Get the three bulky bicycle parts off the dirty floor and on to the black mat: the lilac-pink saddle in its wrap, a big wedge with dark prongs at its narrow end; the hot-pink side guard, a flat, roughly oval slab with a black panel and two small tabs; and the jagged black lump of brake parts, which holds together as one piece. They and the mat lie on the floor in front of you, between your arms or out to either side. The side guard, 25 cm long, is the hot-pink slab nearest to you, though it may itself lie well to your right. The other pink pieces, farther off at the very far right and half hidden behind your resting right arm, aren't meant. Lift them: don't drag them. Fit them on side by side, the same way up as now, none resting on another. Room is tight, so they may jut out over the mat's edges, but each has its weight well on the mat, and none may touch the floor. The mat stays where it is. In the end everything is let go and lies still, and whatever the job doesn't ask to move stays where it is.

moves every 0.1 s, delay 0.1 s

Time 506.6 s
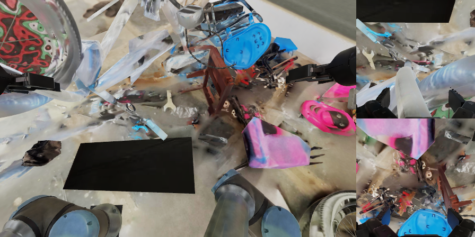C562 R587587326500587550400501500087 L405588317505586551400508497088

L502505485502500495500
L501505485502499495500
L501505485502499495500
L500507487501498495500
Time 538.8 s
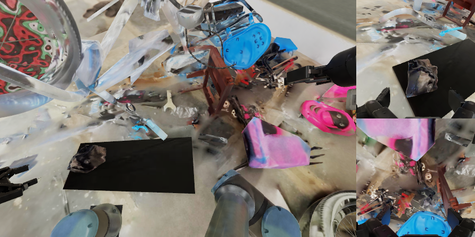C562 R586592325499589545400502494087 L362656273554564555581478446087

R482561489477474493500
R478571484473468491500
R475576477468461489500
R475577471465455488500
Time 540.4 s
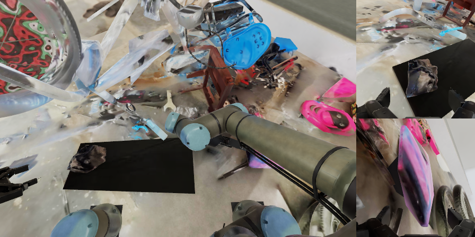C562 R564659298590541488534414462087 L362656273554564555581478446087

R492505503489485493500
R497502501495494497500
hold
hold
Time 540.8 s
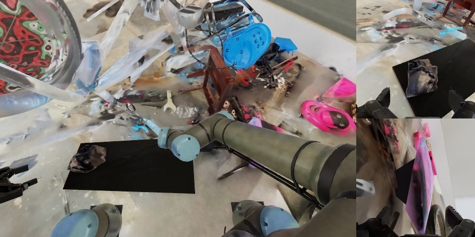C562 R561660299594533500532408479087 L362656273554564555581478446087

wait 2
R506501499499500497500
R512502498498499495500
R516504497498499493500
R516504497498499494500
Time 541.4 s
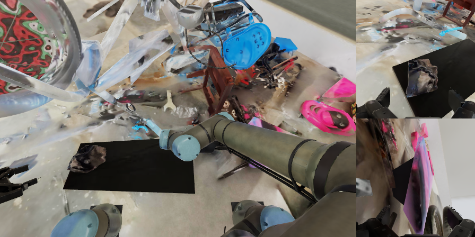C562 R564661299596528500528406481087 L362656273554564555581478446087

R516504497498500493500
R516503498497500493500
R513503498498500494500
R513503500499499495500
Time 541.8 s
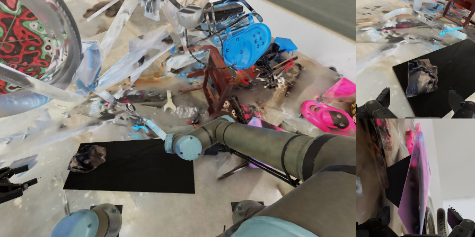C562 R570662298598520499519403484087 L362656273554564555581478446087

R514504501500499494500
R516504502500500493500
R516504501500500493500
R516504501500500493500
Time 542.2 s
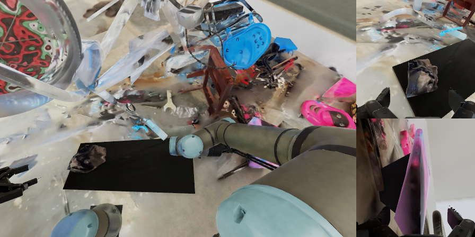C562 R575664298599512500512402484087 L362656273554564555581478446087

R514504502500500494500
R514504502500500492500
R515503503500500490500
R516503502500500489500
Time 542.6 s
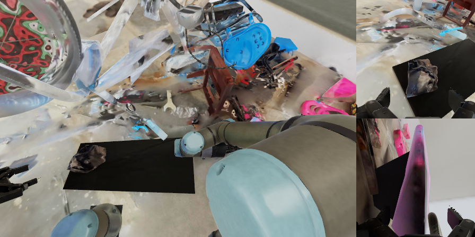C562 R580665298600504500504401484087 L362656273554564555581478446087

R510501502500500494460
R503501501500500498460
R500500501500500500460
R500500501500500500460
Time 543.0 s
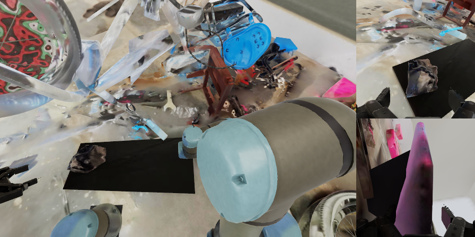C562 R583665299600496500496401485057 L362656273554564555581478446087

R500500501500500500460
R500500501500500500460
R500500500500500500460
R500500500500500500460
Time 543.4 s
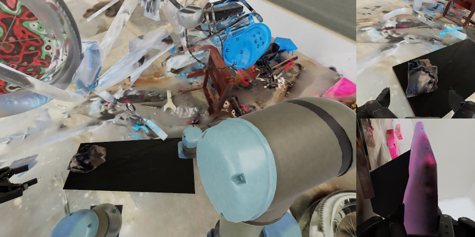C562 R583665299600496500496401485046 L362656273554564555581478446087

R500500500500500500460
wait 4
R500496500500500498490
R500492500500500497490
R500483499500500496490
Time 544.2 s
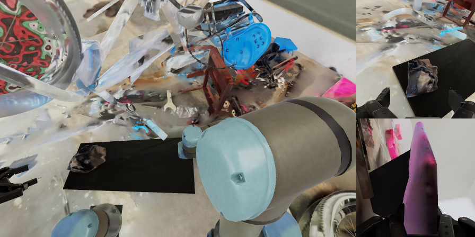C562 R583665299600495500495401485046 L362656273554564555581478446087

R500477498500501496490
R497467494501501497490
R494462491
R480457482501499498490
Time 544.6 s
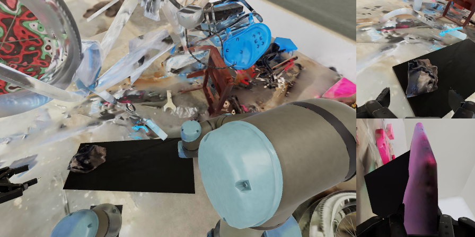C562 R582654297600490500490402484046 L362656273554564555581478446087

R469456476500498496490
R475472483500498497490
R490488493
hold
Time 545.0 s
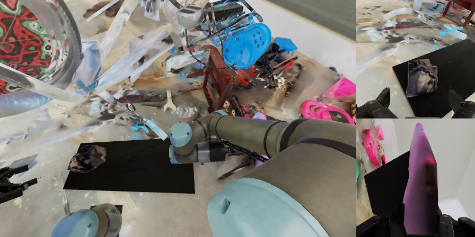C562 R574643291599487502487402485046 L362656273554564555581478446087

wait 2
R496499502
R484499509501499500490
R466498518501498500490
R447498525501497499490
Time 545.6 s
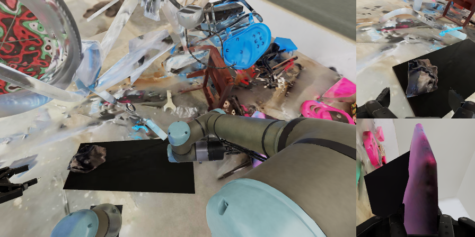C562 R569642294599487502488402483046 L362656273554564555581478446087

R430499526501496499490
R415501523502495499490
R402504515502495500490
R394506505502495501490
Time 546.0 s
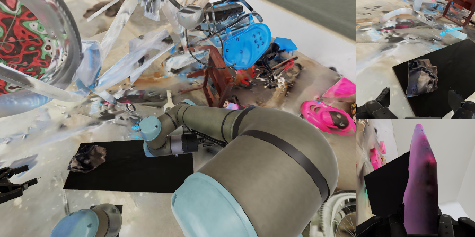C562 R540642303599487508488403480046 L362656273554564555581478446087

R390510492501495501490
R391512478501494501490
R397515466501495501490
R407516458501495502490
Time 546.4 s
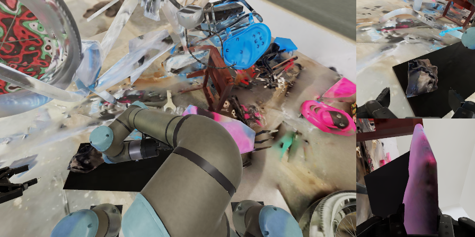C562 R505645298598488513491403478046 L362656273554564555581478446087

R421516455500496501490
R437515456500496501490
R455512463
R473508476500498501490
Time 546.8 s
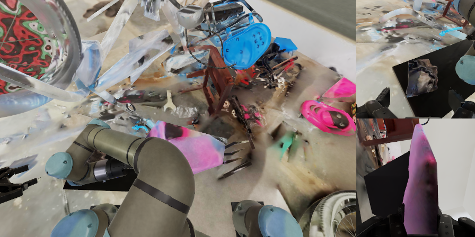C562 R475651281598490519495403476046 L362656273554564555581478446087

R488504489
R497502497
hold
hold
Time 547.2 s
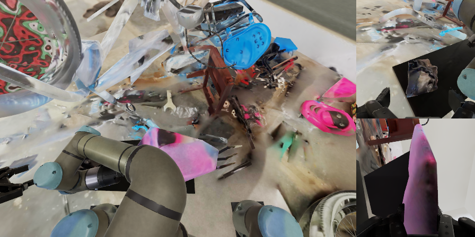C562 R472652278598491520496403476046 L362656273554564555581478446087

hold
R500507499
R500513499
R500517499
R500517500
R500517500499500500490
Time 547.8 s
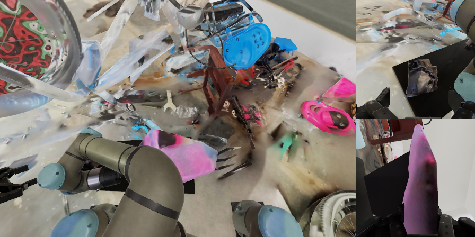C562 R472657278598491520496403476046 L362656273554564555581478446087

R500517500
R501515499
R501514499
R501515499500500501490
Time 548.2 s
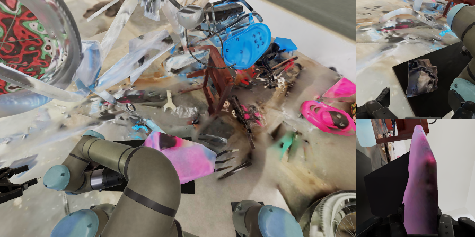C562 R472662278598491520496403477046 L362656273554564555581478446087

R500516500
R500514500
R500512500
R500508500500500501540
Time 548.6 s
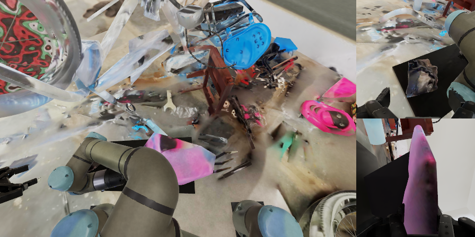C562 R472667278598492519497403477046 L362656273554564555581478446087

R500504500500500501540
R500501500500500500540
R500499500500500500536
R500500500500500500524
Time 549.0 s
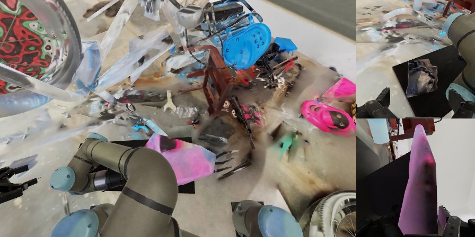C562 R472668278598492519497403477076 L362656273554564555581478446087

R500501500500500500512
hold
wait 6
R495500499498500508500
R489500498497500517500
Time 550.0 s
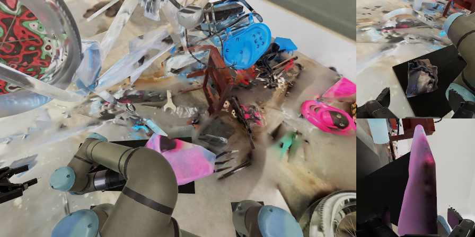C562 R472669278598494519499403478087 L362656273554564555581478446087

R485498497496500522500
R484497497496500522500
R490497497497500514500
R490495497497500514500
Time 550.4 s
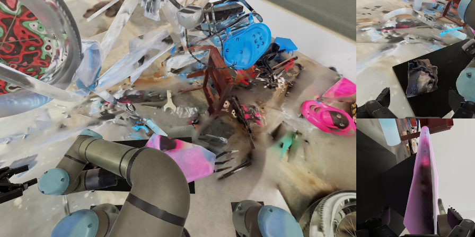C562 R466669277596521519524405482087 L362656273554564555581478446087

R489495497497500514500
R488494498497500515500
R487491497497500516500
R485487497496500518500
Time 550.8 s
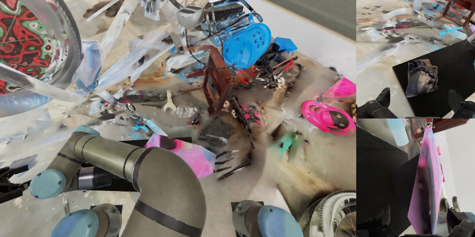C562 R462668276591537518540409486087 L362656273554564555581478446087

R483478497496500522500
R484474497496500522500
R486465498496501523500
R488460498495500522500
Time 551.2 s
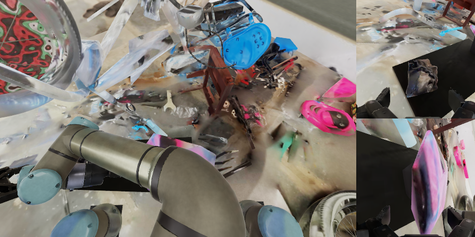C562 R456659275577562515564423490087 L362656273554564555581478446087

R494471499497500514500
R498487499499500506500
hold
hold
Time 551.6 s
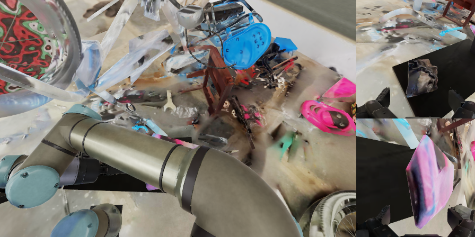C562 R454652275569571513572432492087 L362656273554564555581478446087

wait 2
R504498505501501501500
R514493517503506502500
R530486535506512503500
R547479551509519505500
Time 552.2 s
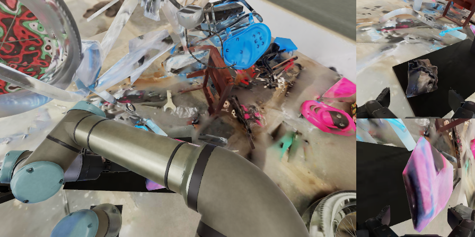C562 R459650280568572511573433484087 L362656273554564555581478446087

R564475560512525506500
R581473563515530506500
R596473561517534506500
R607474553518537505500
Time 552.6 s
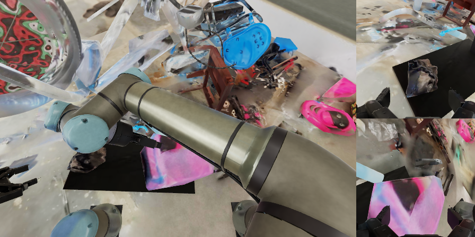C562 R487641303565576500565445448087 L362656273554564555581478446087

R615476542519539504500
R618480527520540503500
R617484512521541501500
R611489498520540500500
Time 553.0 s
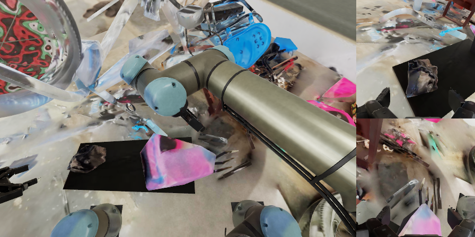C562 R524634314559580489536462415087 L362656273554564555581478446087

R600493488519538498500
R587497480517534498500
R572500476515530497500
R557502476512525497500
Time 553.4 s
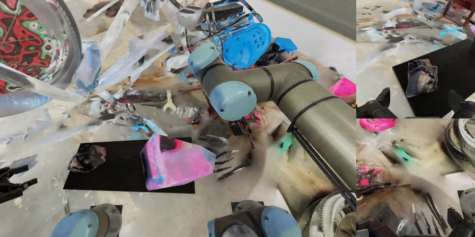C562 R560631309553583482491484402087 L362656273554564555581478446087

R541503480509519497500
R524502487505512498500
R510501494502505499500
R502500499
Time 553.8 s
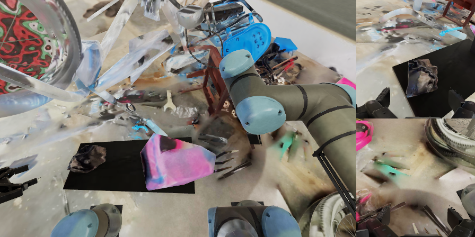C562 R574632303551583479469495405087 L362656273554564555581478446087

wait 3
R502500506501503501500
R508501522504510502500
R519502547509521504500
R534505571514532506500
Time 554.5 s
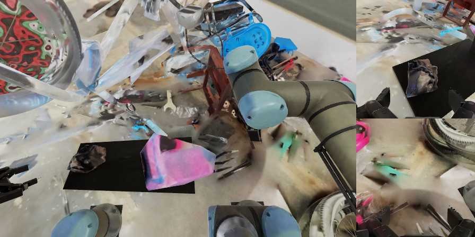C562 R576632307548585477461497408087 L362656273554564555581478446087

R554510590518541507500
R578517601520548507500
R605526604521553507500
R575519566513534504500
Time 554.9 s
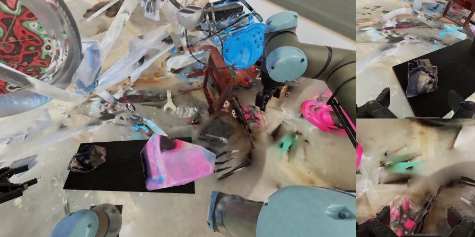C562 R603638345525594479415511449087 L362656273554564555581478446087

R591525559514535504500
R617533558516541504500
R605530549514536504500
R608533533513534503500
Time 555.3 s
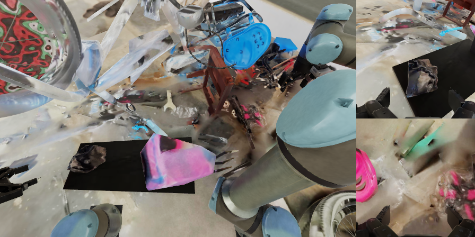C562 R642649366512599488401512497087 L362656273554564555581478446087

R623538523515536503500
R610534518513532503500
R596533505511527503500
R594533497510526502500
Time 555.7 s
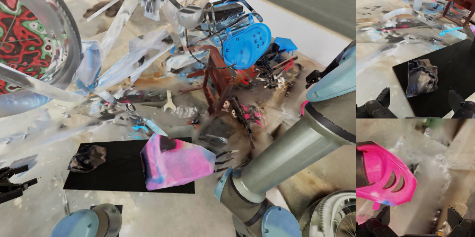C562 R675659372507600499406506533087 L362656273554564555581478446087

R610538492511529502500
R566525492507517501500
R529511495503507501500
R507504499
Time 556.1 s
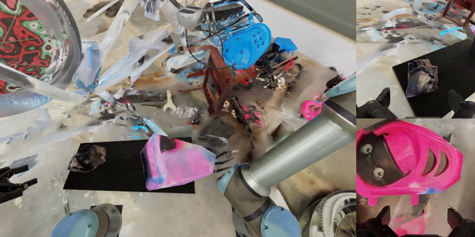C562 R704669370506600508418500557087 L362656273554564555581478446087

hold
hold
hold
hold
R501506501500501500460
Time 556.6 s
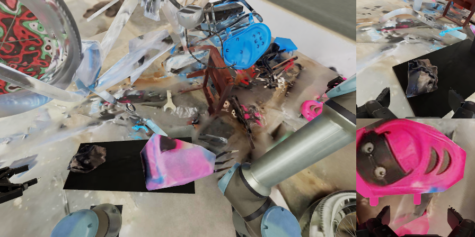C562 R705669370506600508418500558087 L362656273554564555581478446087

R501512501500501500460
R501516502500501500460
R500518501500500500474
R501517502500500500489
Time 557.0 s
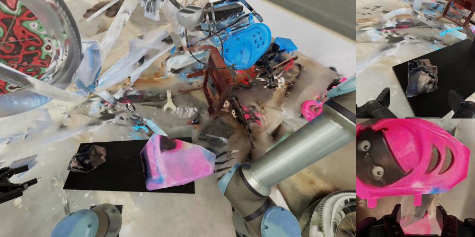C562 R706674370506599508419500558047 L362656273554564555581478446087

R500518502
R500517502500501500500
R500513501
R500514501
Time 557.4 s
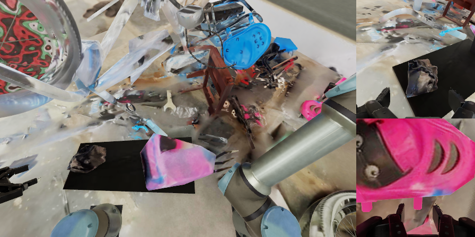C562 R706680371506599509419500559047 L362656273554564555581478446087

R500515501
R500518501
R500517501
R500515501
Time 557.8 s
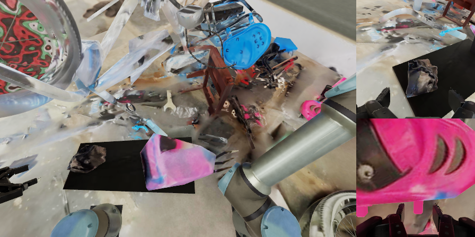C562 R707685371506599509419500559047 L362656273554564555581478446087

R500512501
R500510501
R500510501
R500510501
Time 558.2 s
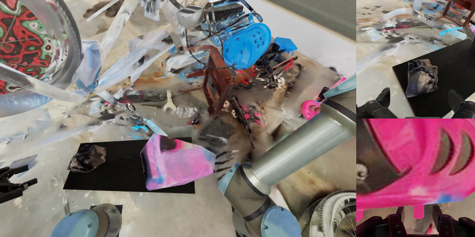C562 R707689372506599509419500559047 L362656273554564555581478446087

R499506500500500500460
R499503500500500500460
R499501500500500500460
R500499500500500500469
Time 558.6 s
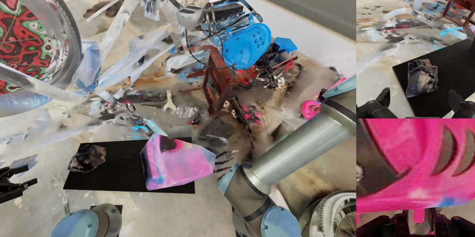C562 R707691372506599508419500559017 L362656273554564555581478446087

R500499500500500500483
R500499500500500500483
R500499500500500500483
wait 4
R500493501
R500488501
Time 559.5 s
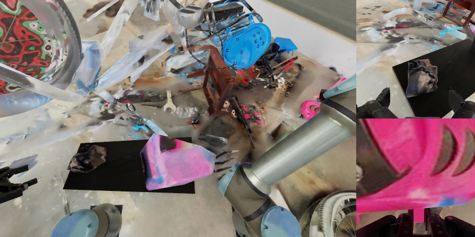C562 R707690372506599508419500559017 L362656273554564555581478446087

R499472499500498500490
R497461497500496500490
R491448490500489499490
R486445484500485499490
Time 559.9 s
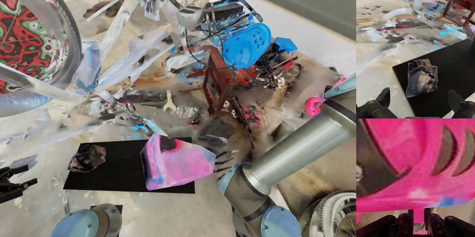C562 R706678371505599509416500555017 L362656273554564555581478446087

R477447474500480500490
R472451469500479500490
R476468474500484500490
R484482483500491500490
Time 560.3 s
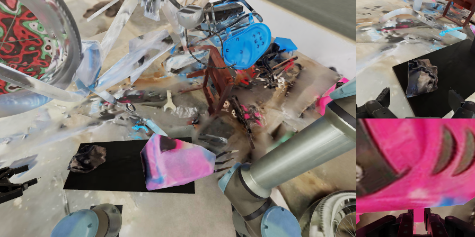C562 R697659361504599510405500532017 L362656273554564555581478446087

R490494489500495501490
R490493489500495500490
R491492489500494500490
R491492489500495500490
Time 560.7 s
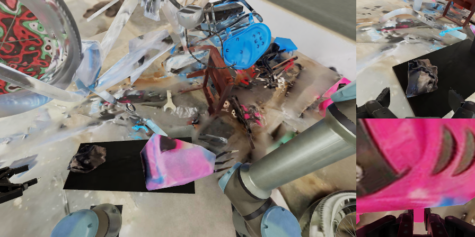C562 R693657357503599510403500526017 L362656273554564555581478446087

R491492489500494500490
R490493489500495500490
R493495493500496500490
R494496493500497500490
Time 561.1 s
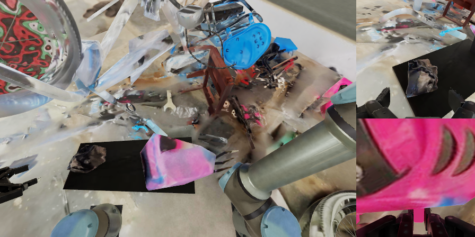C562 R690654354502599510402500519017 L362656273554564555581478446087

R493497493500497500490
R492496491500496500490
R493497492500497500490
R494497493500497500490
